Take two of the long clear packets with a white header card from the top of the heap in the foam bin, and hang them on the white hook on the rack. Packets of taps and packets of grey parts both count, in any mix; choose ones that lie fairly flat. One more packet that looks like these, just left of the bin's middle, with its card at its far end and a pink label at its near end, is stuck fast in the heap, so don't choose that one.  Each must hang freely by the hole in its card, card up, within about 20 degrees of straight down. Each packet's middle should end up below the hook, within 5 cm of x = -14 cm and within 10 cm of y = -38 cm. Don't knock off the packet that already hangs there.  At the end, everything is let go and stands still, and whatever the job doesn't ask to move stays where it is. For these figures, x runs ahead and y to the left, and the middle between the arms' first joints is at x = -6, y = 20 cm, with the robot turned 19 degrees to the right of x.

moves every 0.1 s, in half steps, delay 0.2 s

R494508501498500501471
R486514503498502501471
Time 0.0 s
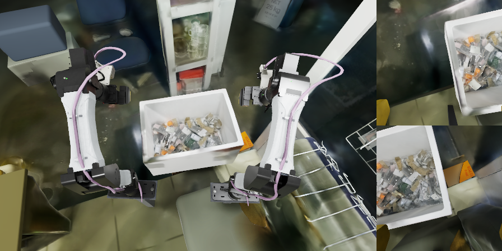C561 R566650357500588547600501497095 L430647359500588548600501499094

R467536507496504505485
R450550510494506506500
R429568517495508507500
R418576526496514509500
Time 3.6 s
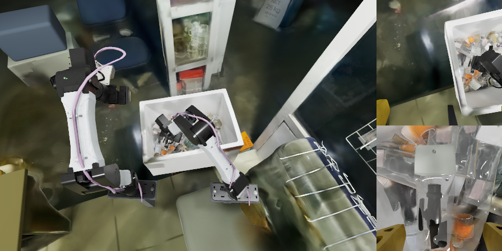C561 R476763375491593535595518476066 L430647359500588548600501499094

R504502500
hold
hold
hold
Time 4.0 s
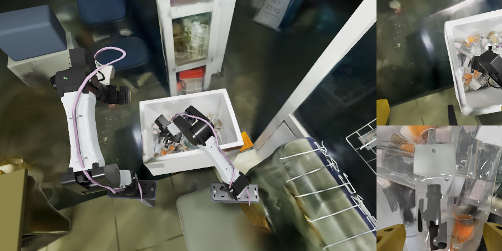C561 R476764375492593535595518476066 L430647359500588548600501499094

hold
hold
hold
hold
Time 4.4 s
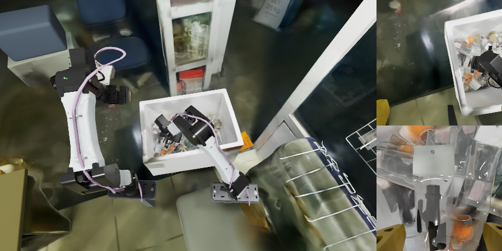C561 R476764375493593535596517476066 L430647359500588548600501499094

hold
R493514504502502503500
R488530507503504505500
R479552512503508510500
R472564516504510511500
R472560523504508511500
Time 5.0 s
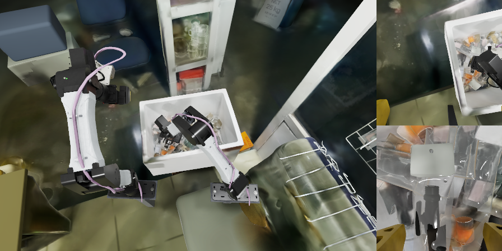C561 R476767375493593535595517475066 L430647359500588548600501499094

R474550526506506510500
R480532525505504509500
R483520523504502507500
R488512520503500505500
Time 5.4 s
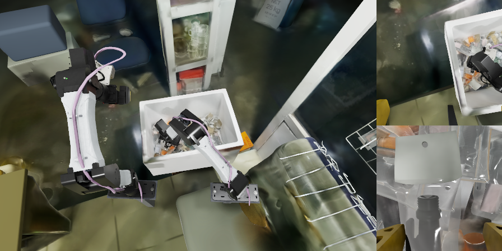C561 R473778377492593536594519471066 L430647359500588548600501499094

R491510517
R496506509
R498504505
R498502505
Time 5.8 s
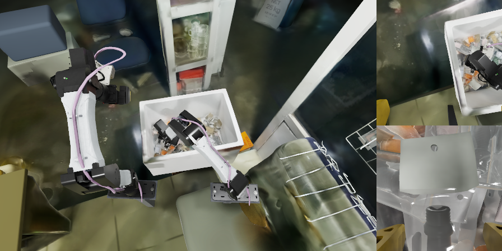C561 R471781379491593537594521471066 L430647359500588548600501499094

R497500506
R497500506
R498500504
R498500504502500503460
R499500503501500502460
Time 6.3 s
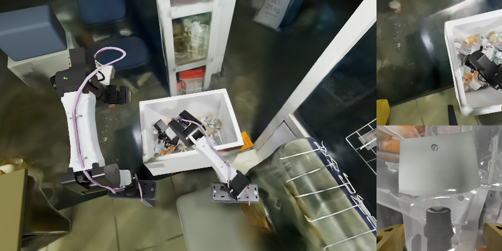C561 R471781379491592537593521471066 L430647359500588548600501499094

R493496508503500505460
R486492512505500509465
R486492512505500509465
R486492512507500508465
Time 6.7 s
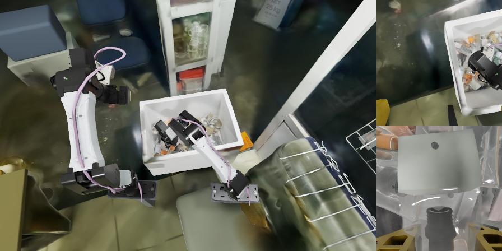C561 R473782378493593535594518471036 L430647359500588548600501499094

R486494512507500508490
R486492512507500508490
R486492512506500506490
R486492512506500506490
R486492512506500506490
R486492512506500506490
R486492512506500506490
R486492512506500506490
R487484510506500506490
R488476507506500506490
R491454500506500506490
R493430492506500506490
R498392485
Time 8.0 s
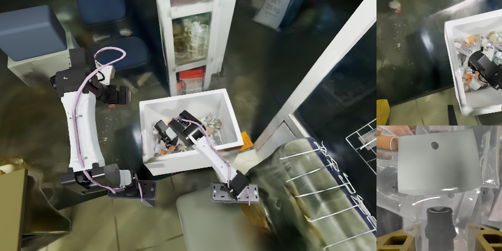C561 R473782378492593536594519471036 L430647359500588548600501499094

R497358483
R500330488501500502490
R506324485
R519326480495500491490
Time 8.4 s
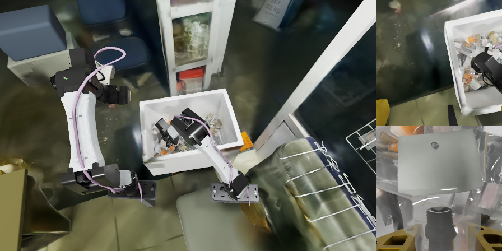C561 R474773376490592537593521471036 L430647359500588548600501499094

R534332474489502485490
R546338472487502482490
R550334474486500480490
R563340481490502483490
